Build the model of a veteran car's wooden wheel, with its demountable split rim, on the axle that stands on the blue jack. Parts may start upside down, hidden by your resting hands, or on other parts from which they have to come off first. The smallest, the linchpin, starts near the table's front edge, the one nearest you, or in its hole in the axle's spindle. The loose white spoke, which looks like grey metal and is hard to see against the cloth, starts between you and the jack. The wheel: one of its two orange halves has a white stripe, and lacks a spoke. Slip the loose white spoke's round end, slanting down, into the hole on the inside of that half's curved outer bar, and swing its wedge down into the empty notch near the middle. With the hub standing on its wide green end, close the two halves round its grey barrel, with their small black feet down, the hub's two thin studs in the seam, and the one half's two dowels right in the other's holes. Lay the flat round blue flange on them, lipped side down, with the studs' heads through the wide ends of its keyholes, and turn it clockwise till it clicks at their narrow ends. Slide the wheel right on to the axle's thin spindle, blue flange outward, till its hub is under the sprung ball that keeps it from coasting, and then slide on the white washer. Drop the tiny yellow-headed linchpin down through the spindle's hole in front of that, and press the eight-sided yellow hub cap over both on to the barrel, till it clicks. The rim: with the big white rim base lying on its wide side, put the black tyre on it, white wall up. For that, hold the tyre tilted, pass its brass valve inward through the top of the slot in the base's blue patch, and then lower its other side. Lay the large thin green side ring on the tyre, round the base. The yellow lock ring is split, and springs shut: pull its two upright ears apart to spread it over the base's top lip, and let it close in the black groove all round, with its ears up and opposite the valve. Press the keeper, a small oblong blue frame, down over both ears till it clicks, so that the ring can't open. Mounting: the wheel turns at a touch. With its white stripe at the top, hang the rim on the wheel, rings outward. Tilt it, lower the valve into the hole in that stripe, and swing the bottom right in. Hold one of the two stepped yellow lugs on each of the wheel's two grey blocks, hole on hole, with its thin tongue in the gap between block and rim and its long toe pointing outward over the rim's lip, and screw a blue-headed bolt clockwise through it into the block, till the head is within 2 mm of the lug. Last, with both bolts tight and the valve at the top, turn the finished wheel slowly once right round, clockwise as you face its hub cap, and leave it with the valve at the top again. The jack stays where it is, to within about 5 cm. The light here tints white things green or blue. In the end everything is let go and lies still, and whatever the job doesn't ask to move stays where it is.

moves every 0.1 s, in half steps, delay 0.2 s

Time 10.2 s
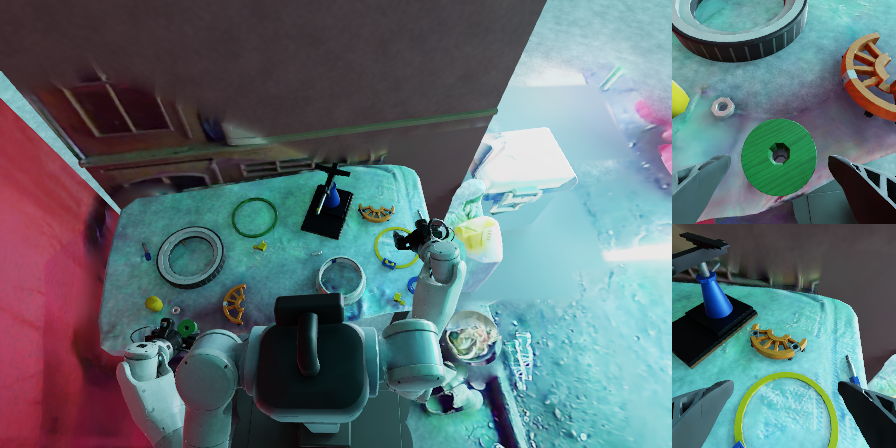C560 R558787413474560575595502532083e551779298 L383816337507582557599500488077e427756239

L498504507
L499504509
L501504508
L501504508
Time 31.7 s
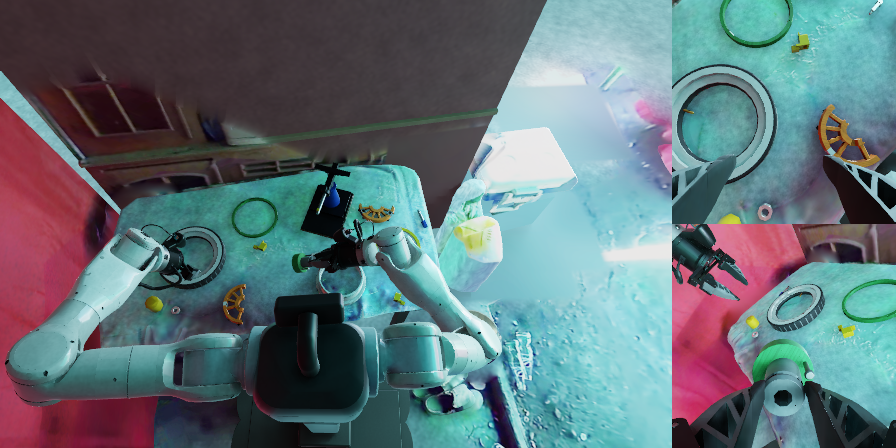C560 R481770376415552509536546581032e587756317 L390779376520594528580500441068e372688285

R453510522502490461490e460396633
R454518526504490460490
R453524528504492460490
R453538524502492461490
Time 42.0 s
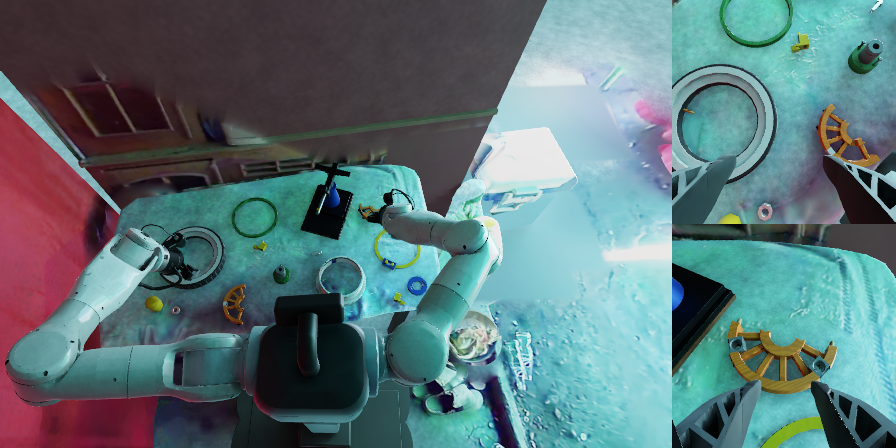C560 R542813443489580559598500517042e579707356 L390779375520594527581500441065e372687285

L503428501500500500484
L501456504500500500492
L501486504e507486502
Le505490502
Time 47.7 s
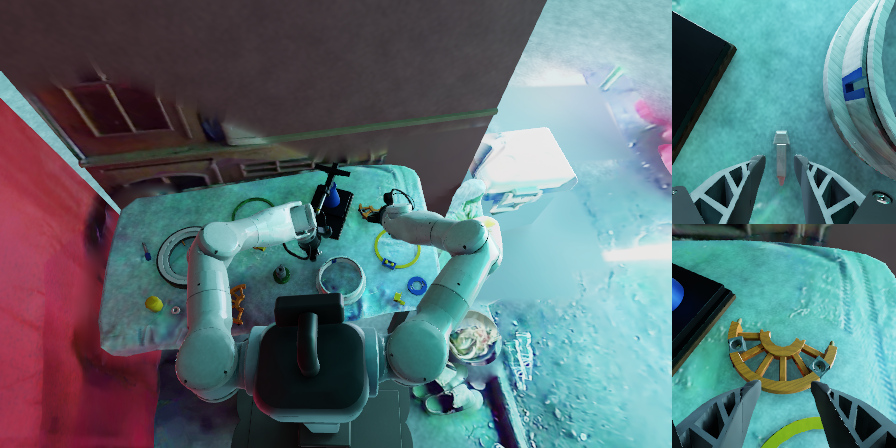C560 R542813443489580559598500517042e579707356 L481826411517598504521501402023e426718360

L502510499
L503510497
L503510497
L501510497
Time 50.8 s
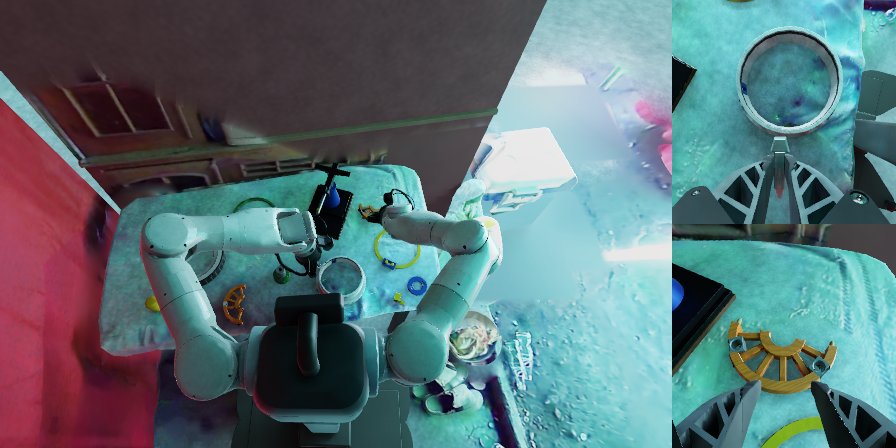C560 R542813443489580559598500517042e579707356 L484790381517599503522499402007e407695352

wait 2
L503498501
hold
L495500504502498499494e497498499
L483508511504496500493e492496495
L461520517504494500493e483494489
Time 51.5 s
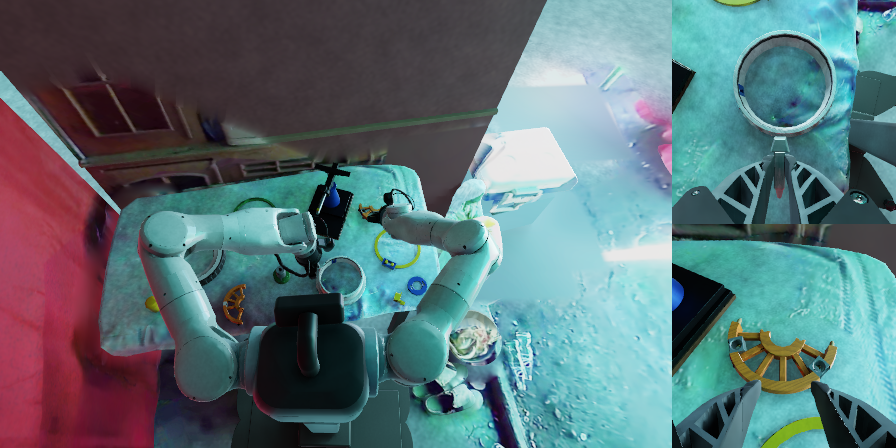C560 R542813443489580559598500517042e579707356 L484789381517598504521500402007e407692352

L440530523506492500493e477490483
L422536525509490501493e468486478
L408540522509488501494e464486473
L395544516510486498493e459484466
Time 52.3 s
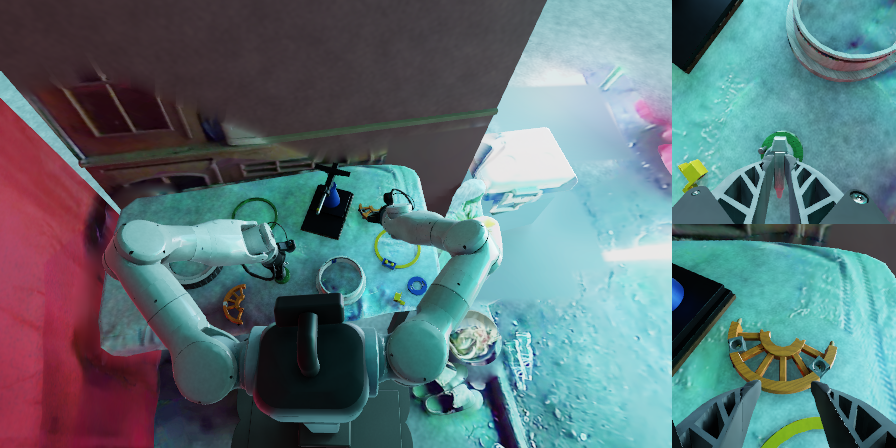C560 R542813443489580559598500517042e579707356 L456802388518597517535510407007e397688343

L398536457506480487494e457496448
L412532448507480485493e458498445
L428528440506478483494e460502445
L445524433504478481493e464506445
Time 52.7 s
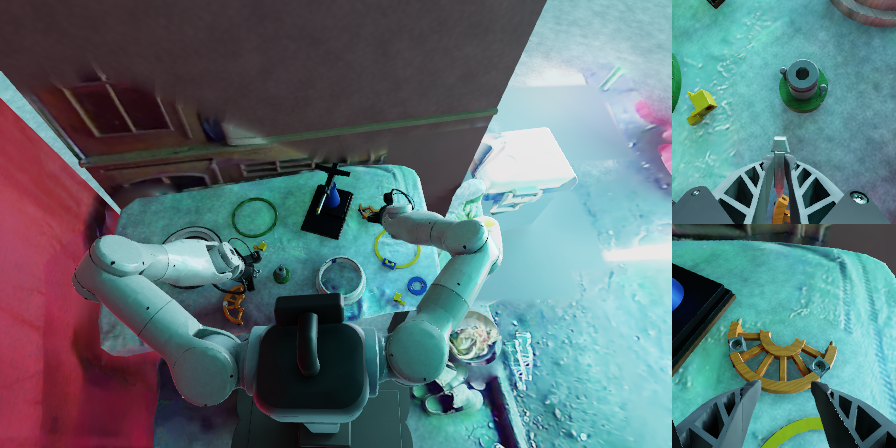C560 R542813443489580559598500517042e579707356 L433810383523594526548512413007e387686333

L457520433503478480493e468508448
L471516436505480479493e473510452
L484512440506482481493e477510457
L493508447504484483493e482510464
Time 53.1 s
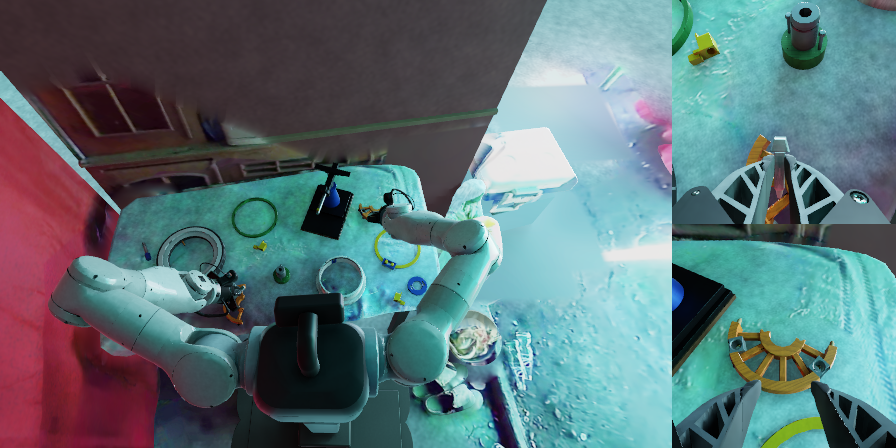C560 R542813443489580559598500517042e579707356 L420816369532588535565507424007e379687320

L499504458501486487493e487508471
L501502470502490489493e490508478
L503500484502496493494e493506488
L502502493e498502494
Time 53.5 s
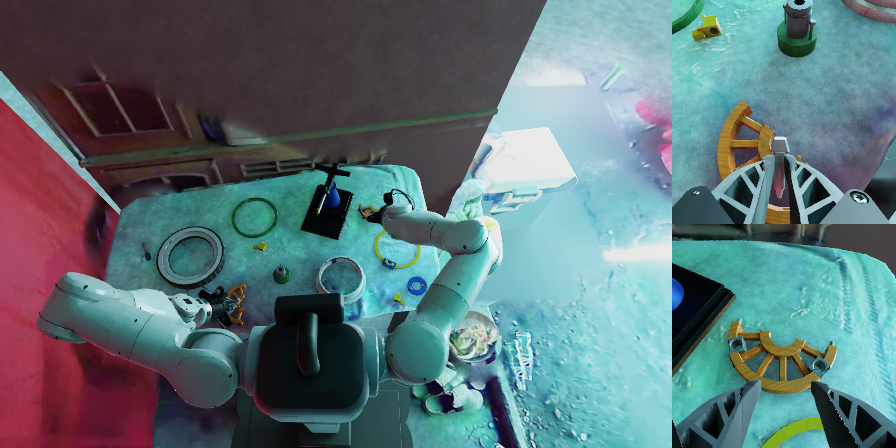C560 R542813443489580559598500517042e579707356 L418817359537583542573501432007e375689314

hold
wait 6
L499504498
L497508499
L496510500
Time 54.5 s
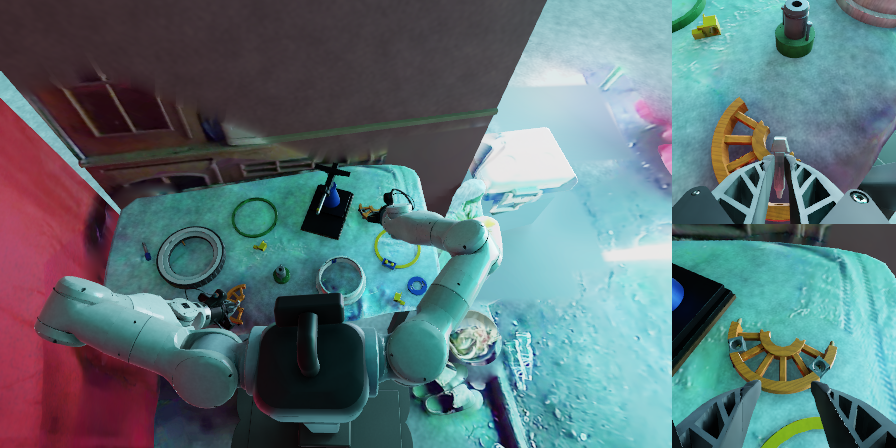C560 R542813443489580559598500517042e579707356 L419817358539582542574500433007e375689312

L496510501
L498510501
L498506501
L498506501
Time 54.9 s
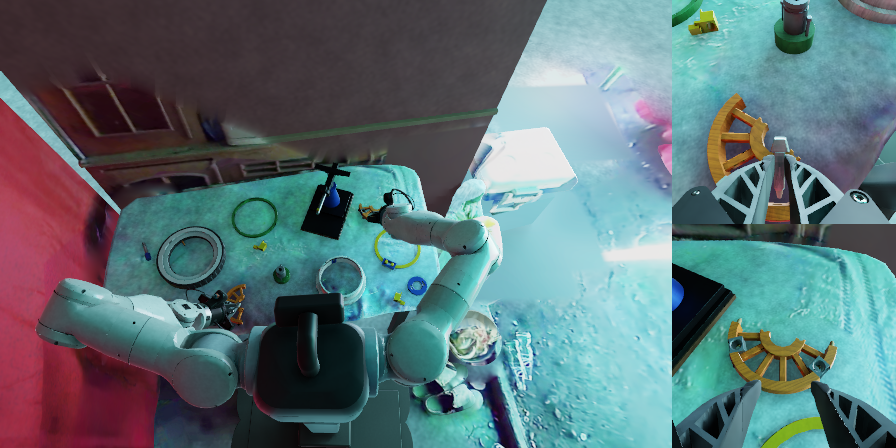C560 R542813443489580559598500517042e579707356 L419819357539582542574500433007e374692312

L496506501
L496508500
L496508500
L498506501
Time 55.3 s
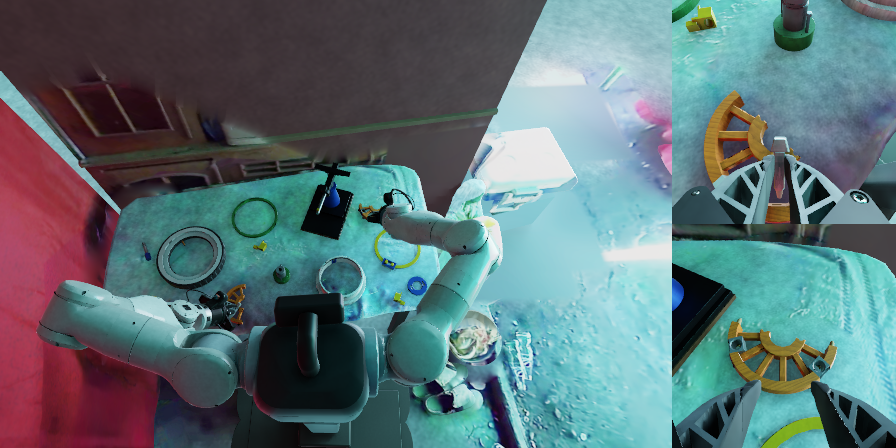C560 R542813443489580559598500517042e579707356 L419820357539582542574500432007e373693312

L496506501
L496508501
L496508501
L496508501
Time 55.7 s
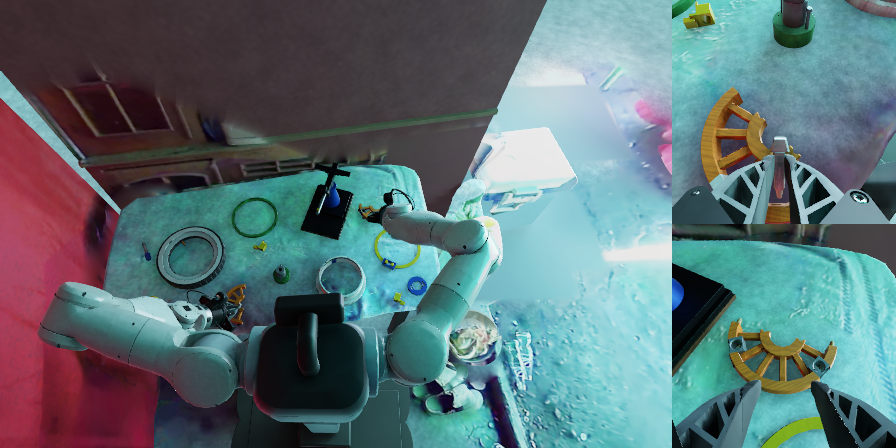C560 R542813443489580559598500517042e579707356 L419822357539582542574500432007e373694311

L496506501
L497504499
hold
hold
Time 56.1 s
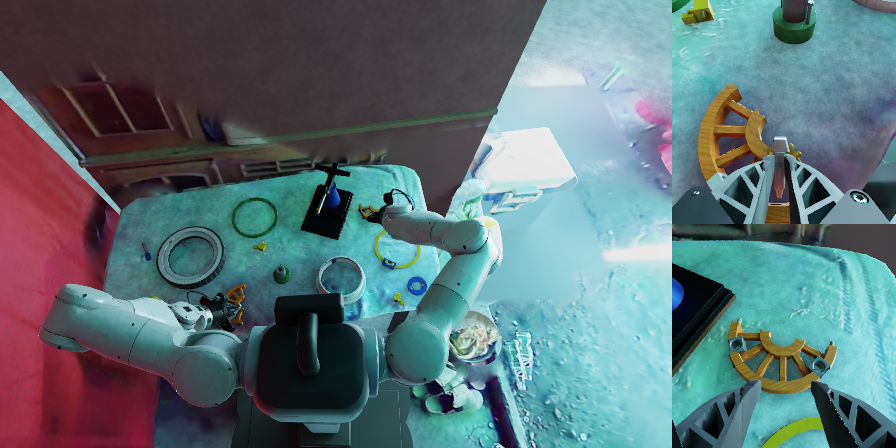C560 R542813443489580559598500517042e579707356 L419823357539582542574500432007e373696311

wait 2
L494500502501502502493
L493500503
L494502500
L495502498
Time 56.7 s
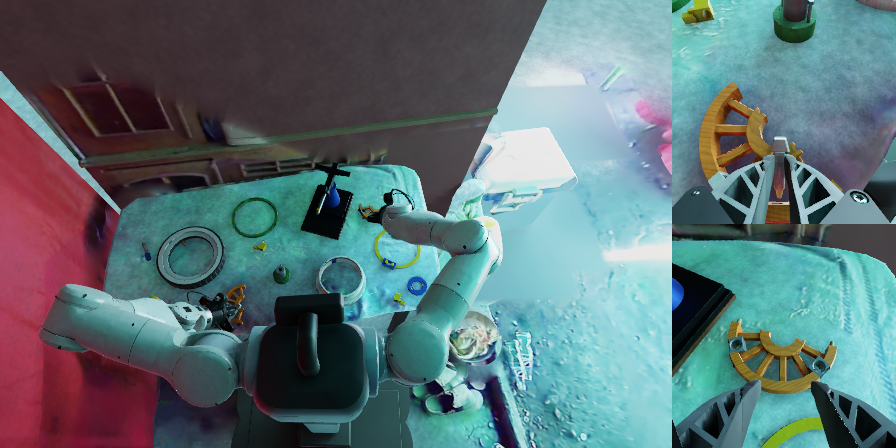C560 R542813443489580559598500517042e579707356 L418823357539582542573500432007e373696311

L496504495
L495504493
L496504495
L496504495
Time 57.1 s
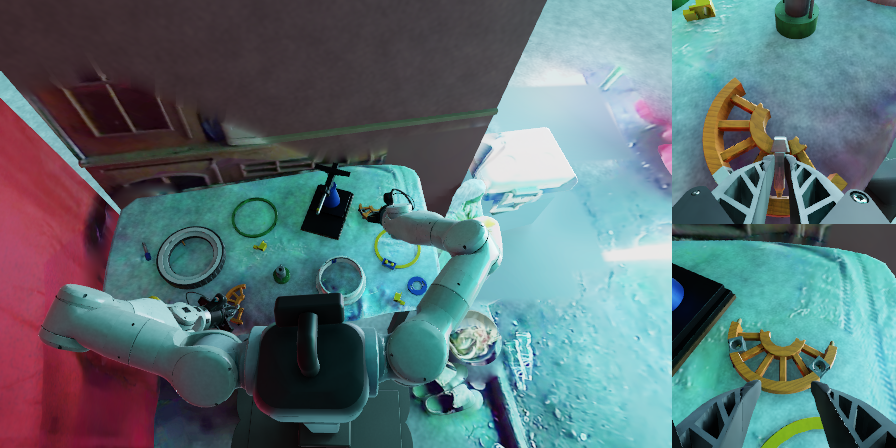C560 R542813443489580559598500517042e579707356 L417824357538582542573501432007e373696311

L496504495496500506493
L496506495489500511493
L499506496482500515493
L497506497481500518493
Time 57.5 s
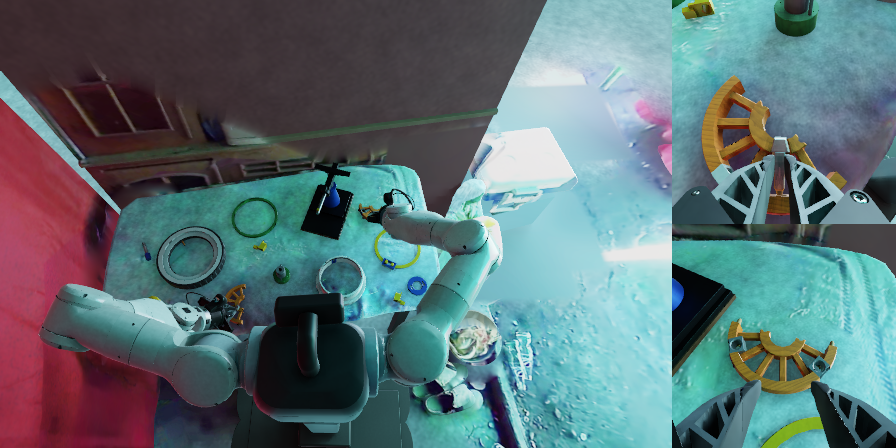C560 R542813443489580559598500517042e579707356 L417824356538583542573501432007e373696311

L500500500500500500494
L500500500500500500493
L497502497493498505494
hold
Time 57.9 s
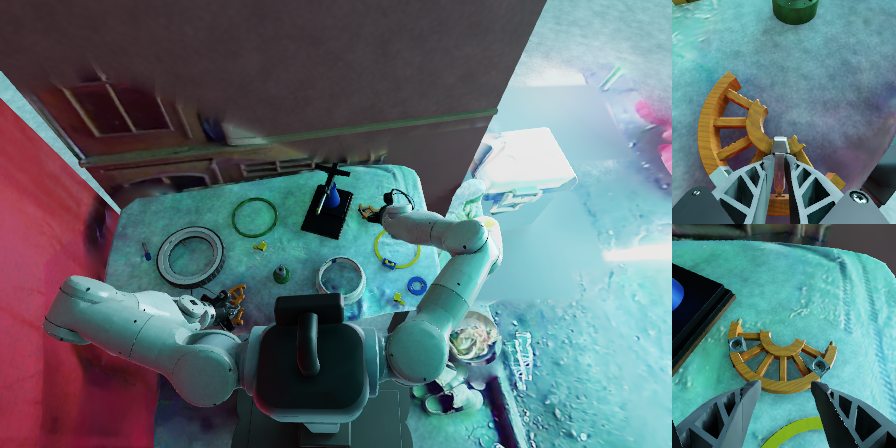C560 R542813443489580559598500517042e579707356 L417824356532588535573501432007e374694315

L497502499500500500514
L497502499500500500505
hold
hold
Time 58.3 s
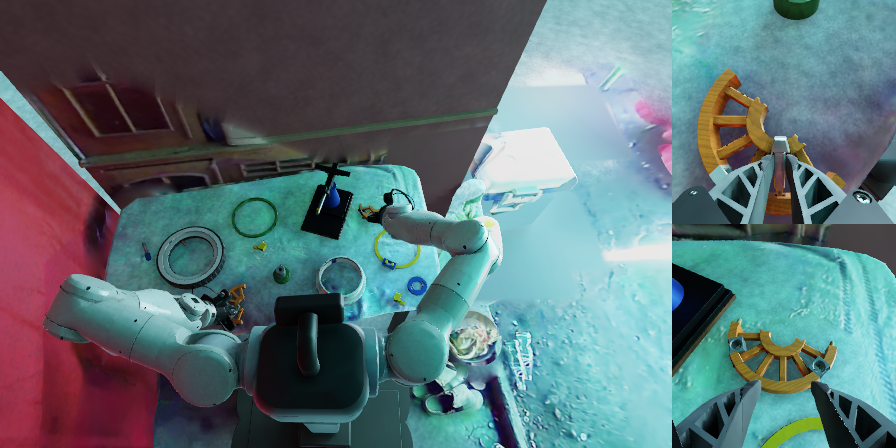C560 R542813443489580559598500517042e579707356 L417825356531589534573501432012e374694315

hold
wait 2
L495482491
L488464485
L489456487500502500514
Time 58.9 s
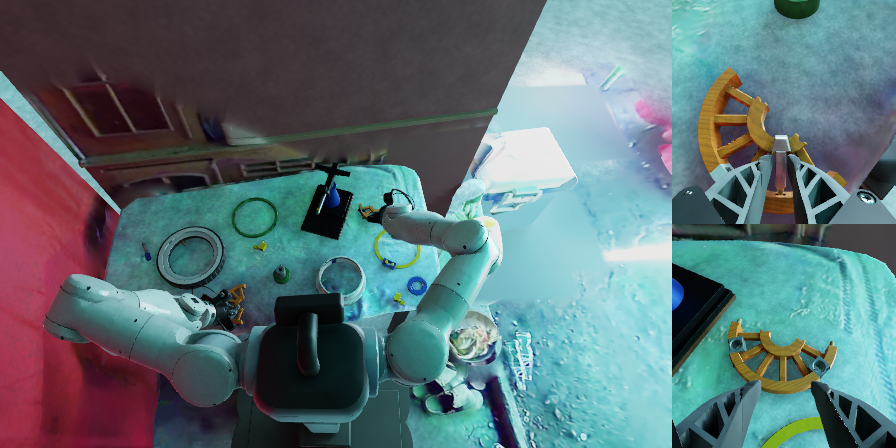C560 R542813443489580559598500517042e579707356 L416824356531589534573501432012e375693315

L489458489500500500514
L492464490500500500527
L493472492500500500520
L497484497502500499511
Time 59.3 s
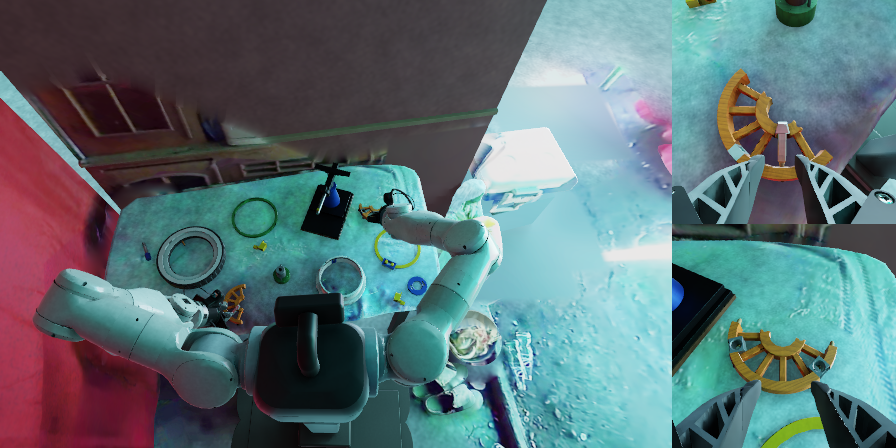C560 R542813443489580559598500517042e579707356 L413816353531589533573501432029e377684314

L500494500
hold
hold
hold
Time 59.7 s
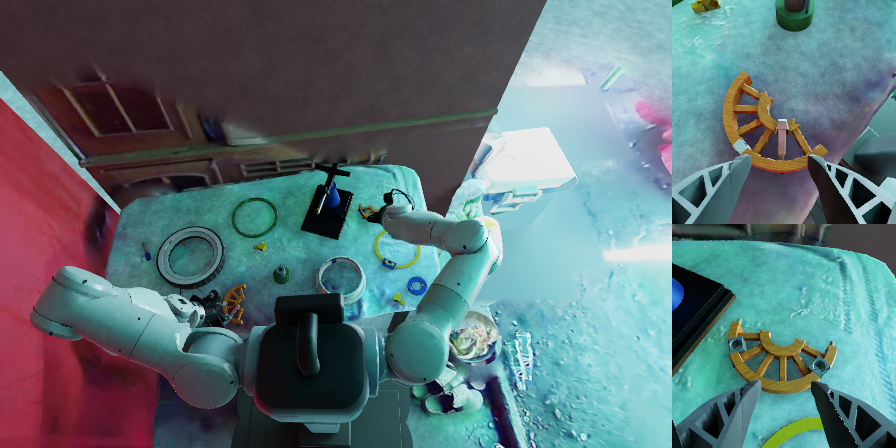C560 R542813443489580559598500517042e579707356 L413814352531589534573501432044e378680313

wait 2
L501502502497500503500e502500506
L499508509489498511500e506500517
L502512512483498517500e510502526
L510510509479498519500e512504532
L518508502480500514500e511506530
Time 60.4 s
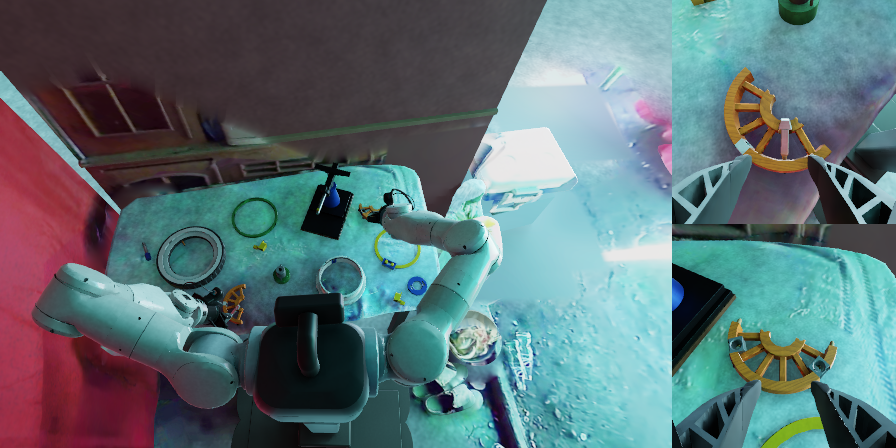C560 R542813443489580559598500517042e579707356 L413814353527591531574501432044e379680315

L515504499486502509500e508504521
L506502498493500505500e504502509
hold
hold
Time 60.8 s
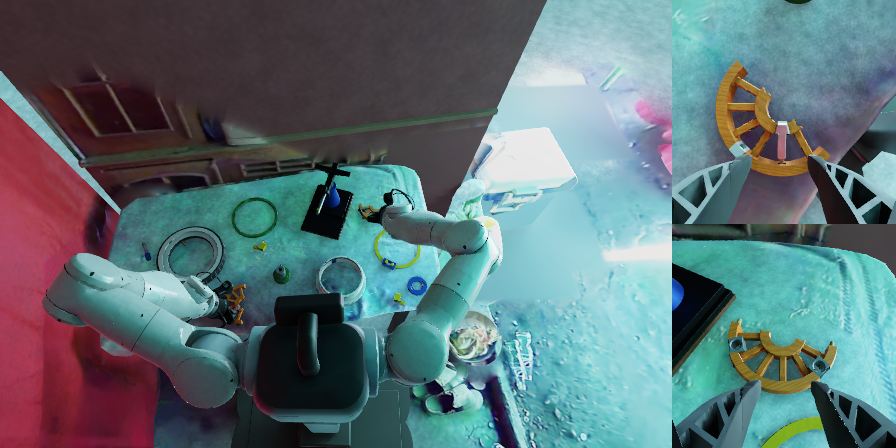C560 R542813443489580559598500517042e579707356 L415816354517597519574500432044e381681320

hold
hold
L502506499500500500484
L503512501500500500484
L501514504500500500475
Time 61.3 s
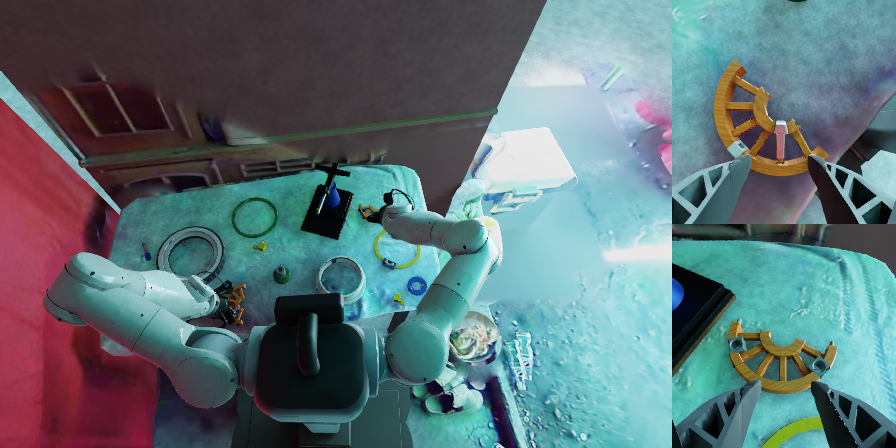C560 R542813443489580559598500517042e579707356 L415816354517597518574500432041e381681321

L501514504500500500483
L501510502500500500491
L501510502
L501510504
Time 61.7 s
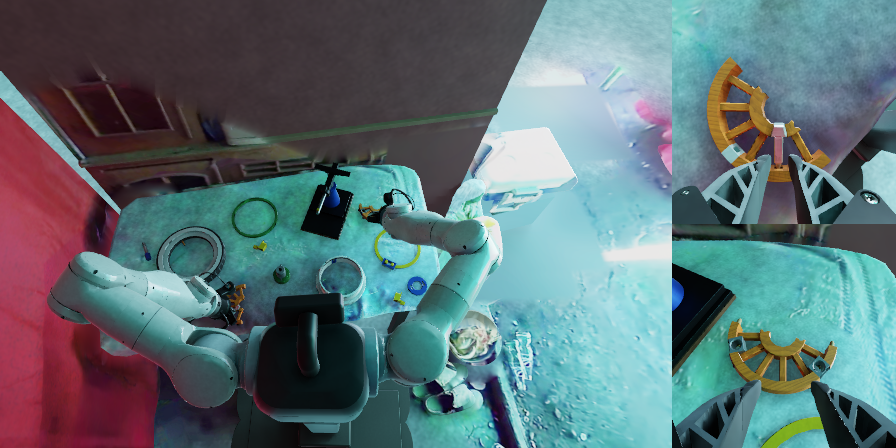C560 R542813443489580559598500517042e579707356 L415818354517597518574500432015e381683322

L501512504
L501510504
L501510504
L501508504
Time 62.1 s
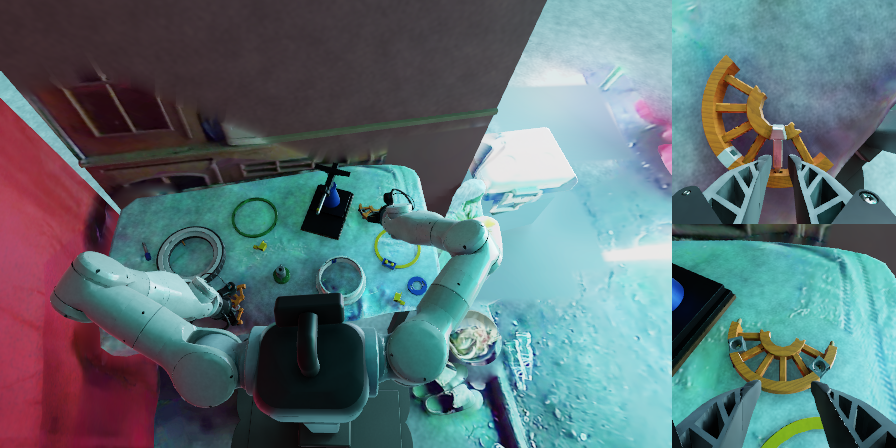C560 R542813443489580559598500517042e579707356 L416820354517597518574500432014e381685323

L501508502
L501508504
L501508504
L501508504
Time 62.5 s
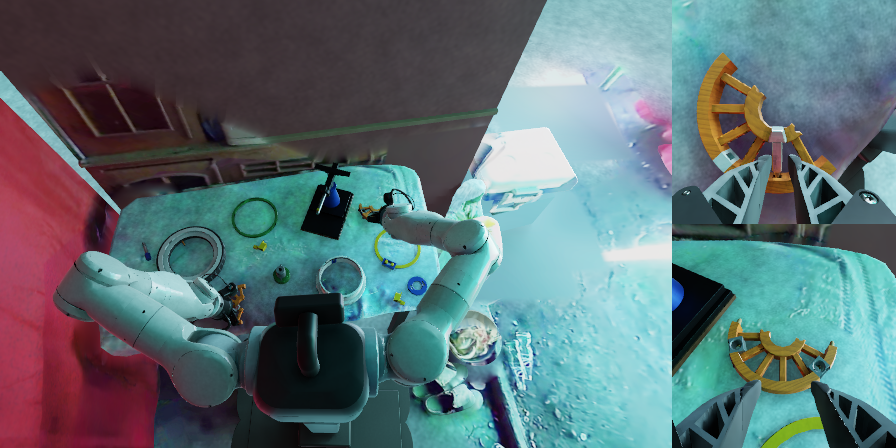C560 R542813443489580559598500517042e579707356 L416822354516597518574500432014e381687324

L501504502
L501504502
L501506504
L501508504
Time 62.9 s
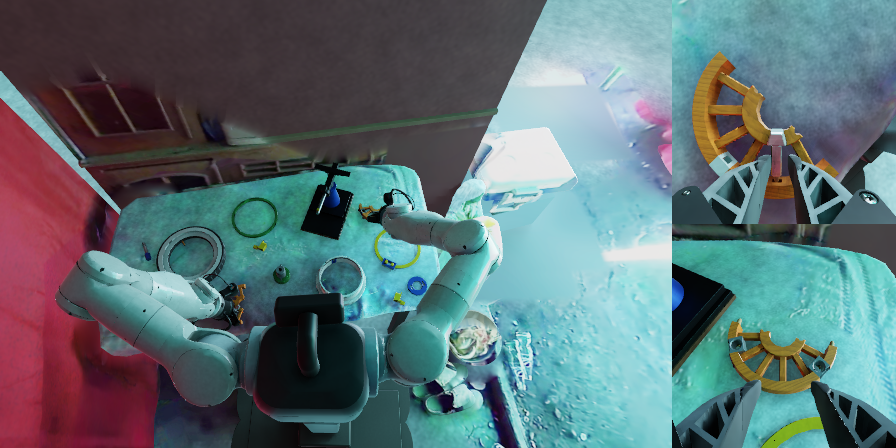C560 R542813443489580559598500517042e579707356 L416824355517597518574500432014e381689325

L499508503
L499508503
L501504502
L501502502
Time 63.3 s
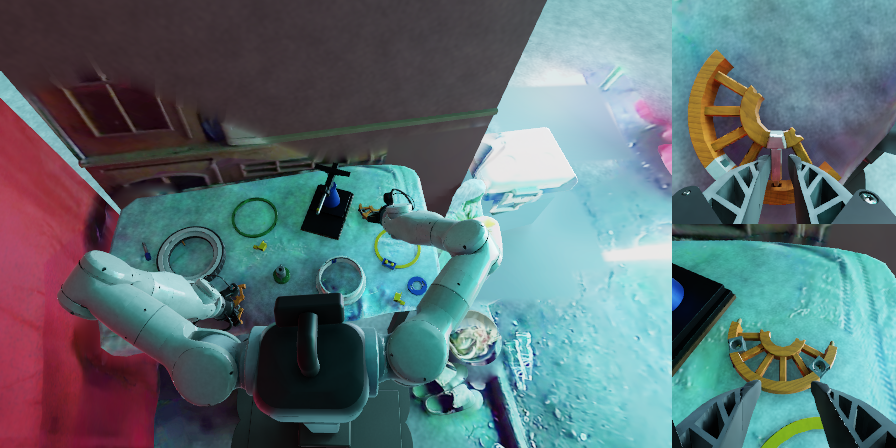C560 R542813443489580559598500517042e579707356 L417825355517597518574500432014e381690326

hold
L501500502500498500486
L499500503500498500486
L500500500500500500493
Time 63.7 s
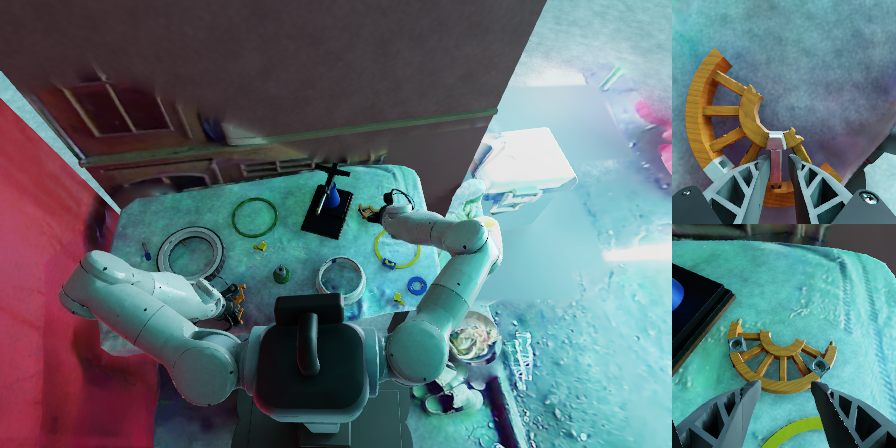C560 R542813443489580559598500517042e579707356 L417825355517597518574500432011e381690326

L500500500500500500494
L500500500500500500494
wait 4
L503496503
L505492507
L507484508
L507478506
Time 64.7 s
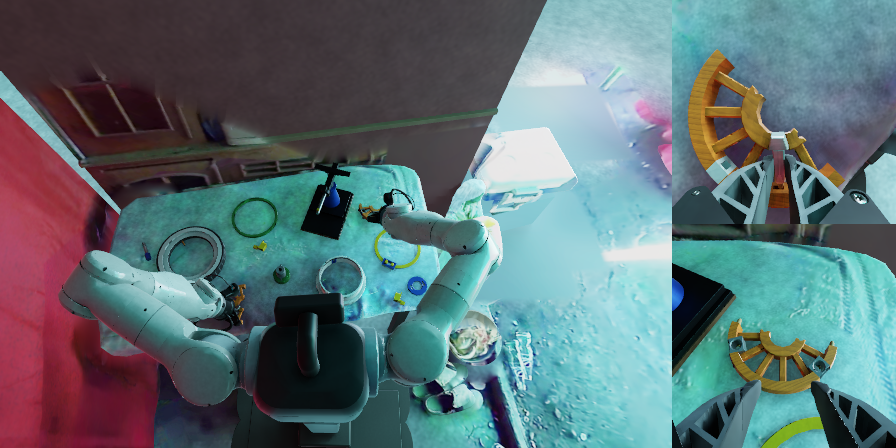C560 R542813443489580559598500517042e579707356 L417825355516597518574500433007e381690326

L503474503
L501472502501500497494
L502482499
L502494499
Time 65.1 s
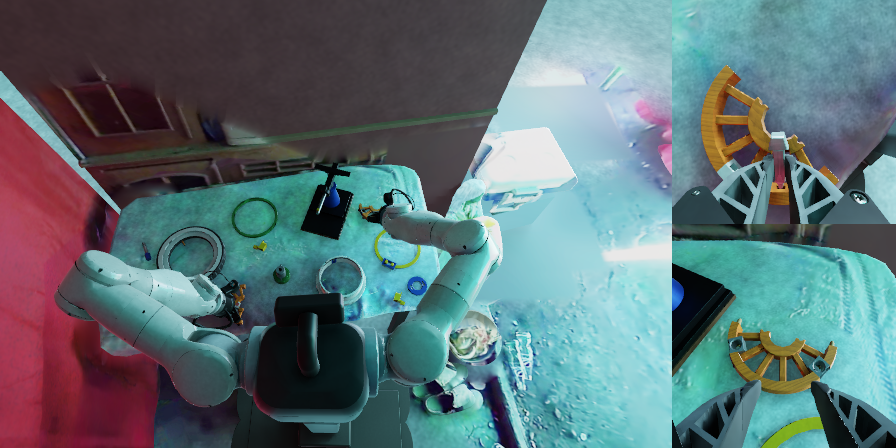C560 R542813443489580559598500517042e579707356 L417821357517597518574500433007e381687324

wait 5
L500502500
L500506500502500499494
L500508500504502499494
L500508500
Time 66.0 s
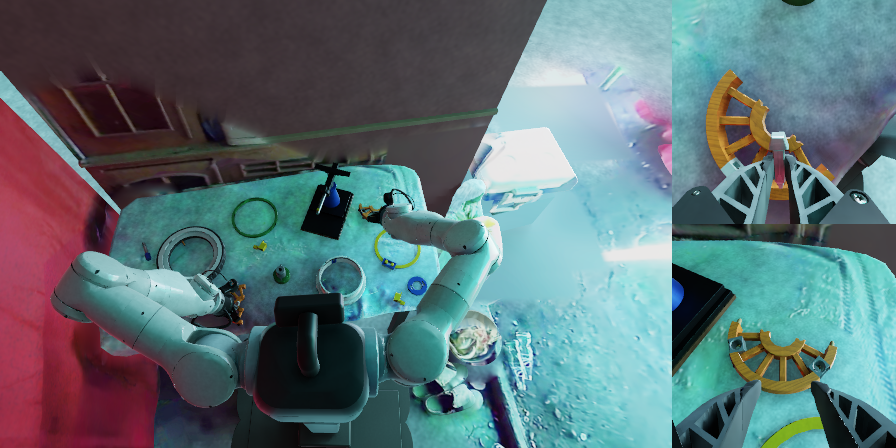C560 R542813443489580559598500517042e579707356 L418820356518597519574500433007e381686323

L497508499
L498508501
L499508503
L498508501
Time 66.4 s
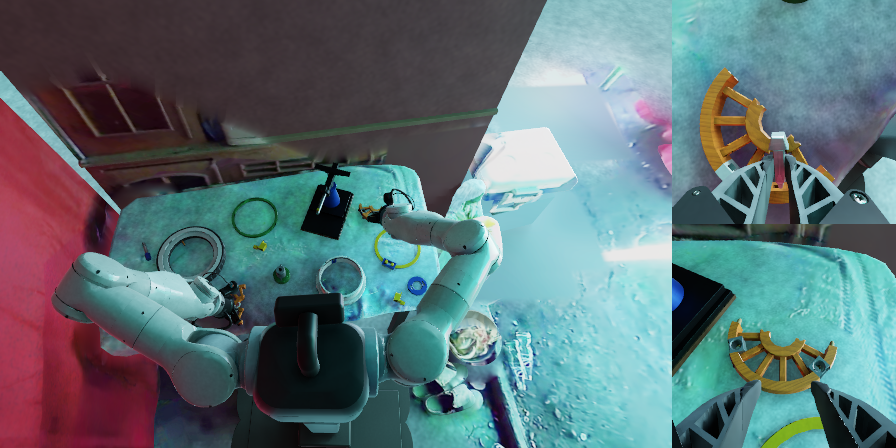C560 R542813443489580559598500517042e579707356 L418821356518596520573500432007e380687323

L498508501
L498508501
L498508501
L498506501
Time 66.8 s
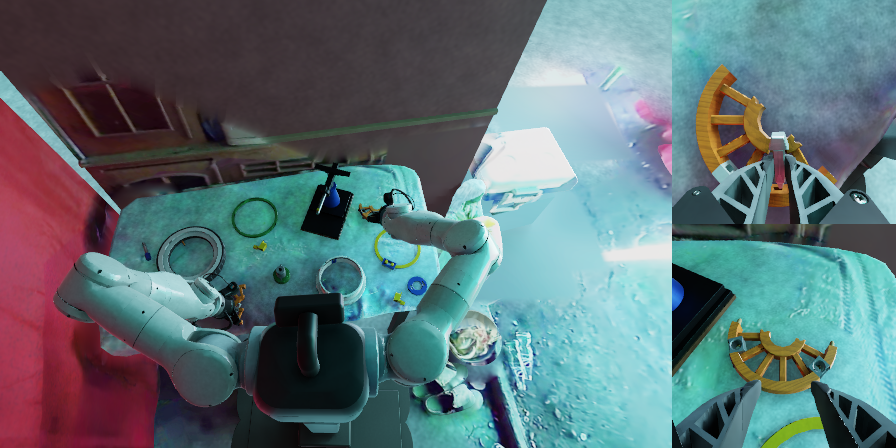C560 R542813443489580559598500517042e579707356 L418823356518596520573500432007e380688324

L499502503
hold
hold
hold
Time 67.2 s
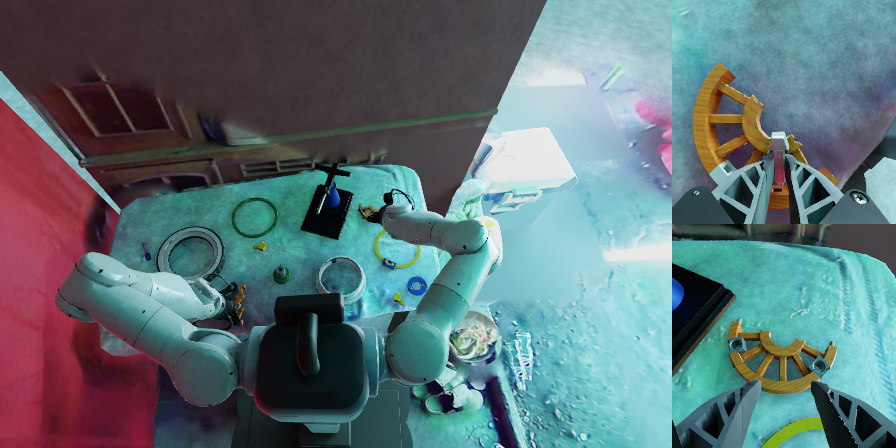C560 R542813443489580559598500517042e579707356 L418823356518596520573500432007e380689324

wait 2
L496504501
L494506500
L495504498
L496502495
L497504493
L496504495
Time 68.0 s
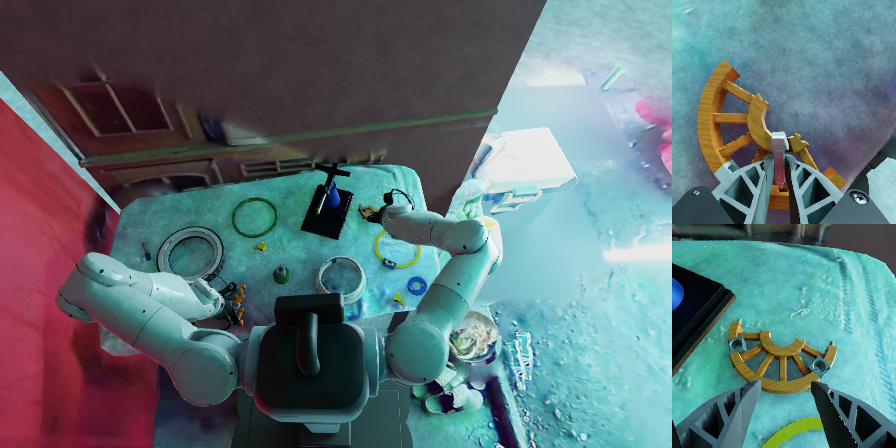C560 R542813443489580559598500517042e579707356 L417824356518596520573501432007e380690324

L496504495
L496504495
L498504494495500504494
L498504494491500510494
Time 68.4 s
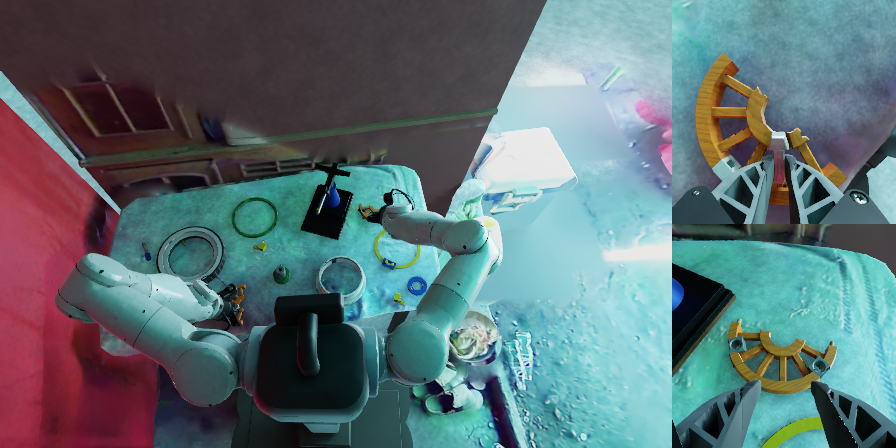C560 R542813443489580559598500517042e579707356 L416825356518596520573501432007e380690324

L500502500486500514494
L500502500482500515494
L501504502483502517494
L501504502483502517494
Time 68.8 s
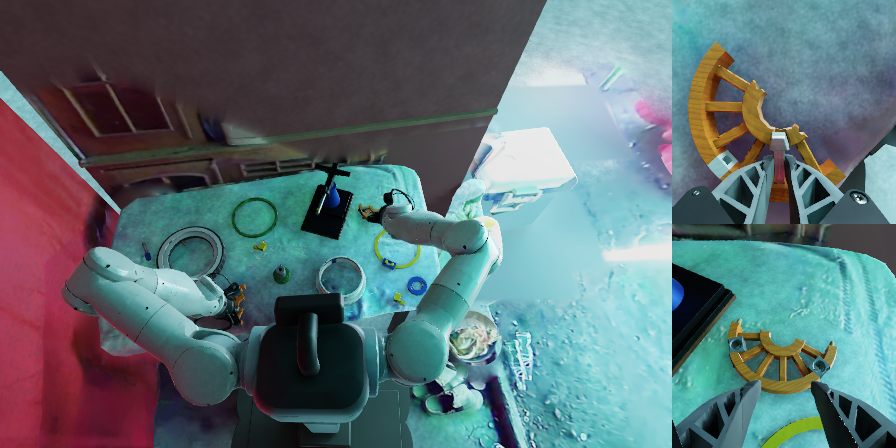C560 R542813443489580559598500517042e579707356 L416825355512598514574500433007e382690328

L501504502480500516494
L501504502481500518494
L501504504483502517494
L501504502482502515494
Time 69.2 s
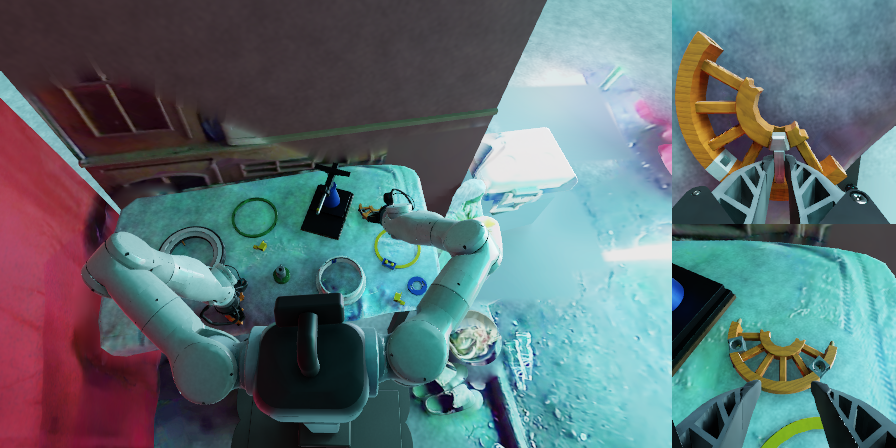C560 R542813443489580559598500517042e579707356 L415826355498600498574500432007e390690338

L501502502489500511494
hold
hold
hold
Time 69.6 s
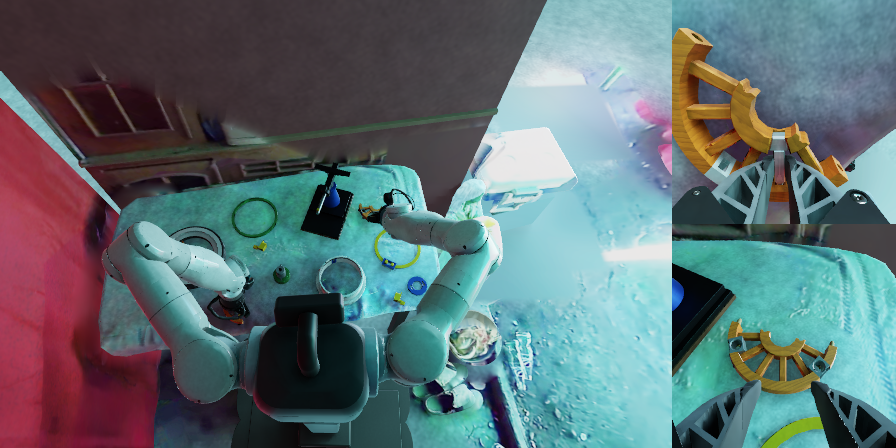C560 R542813443489580559598500517042e579707356 L416827355489599489573500432007e396692344

L500500500500500500514
L500500500500500500505
hold
hold
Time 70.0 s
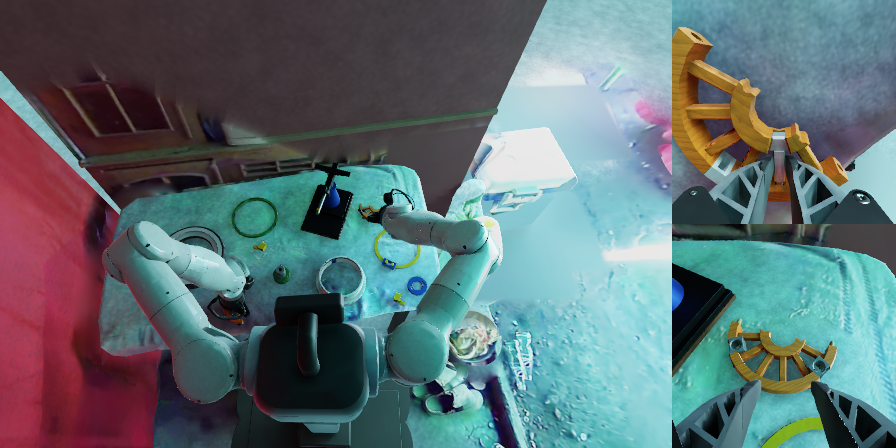C560 R542813443489580559598500517042e579707356 L416827355489599489573501432009e396692344

hold
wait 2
L501480502
L504460505
L507452506499500498514
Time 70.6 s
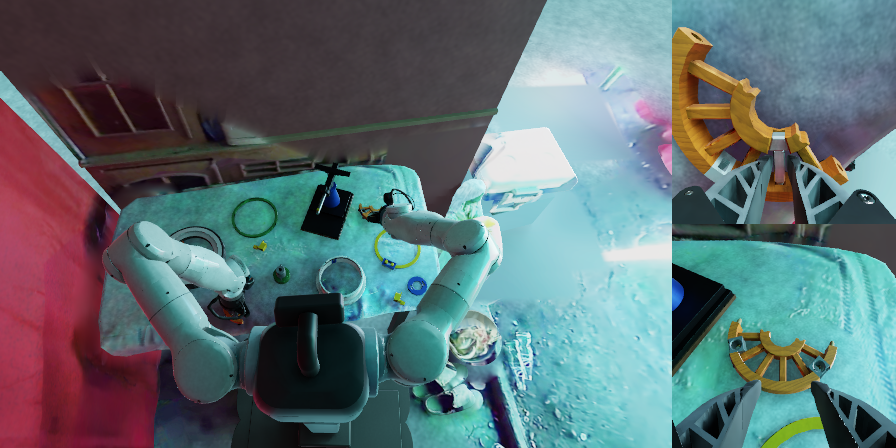C560 R542813443489580559598500517042e579707356 L416826355489599489573501432012e396691344

L505454502499500498514
L503462503502500499527
L505470502500500500520
L502484499500500500511
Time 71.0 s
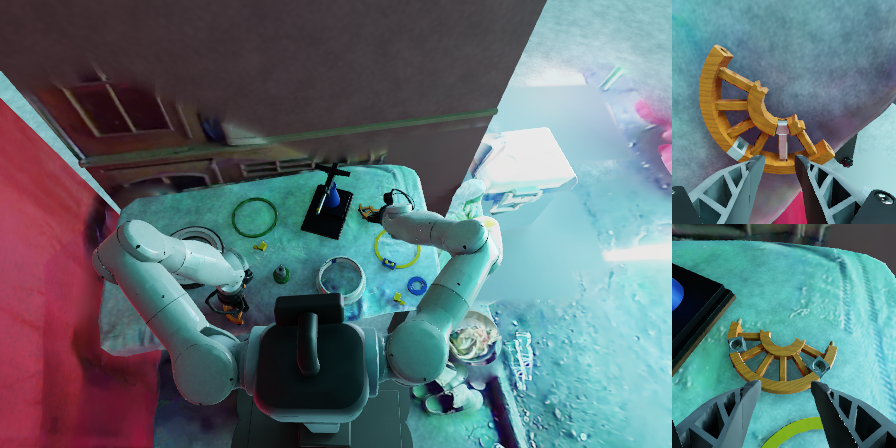C560 R542813443489580559598500517042e579707356 L417817356489599489573500432029e396684341

L500496500
hold
hold
hold
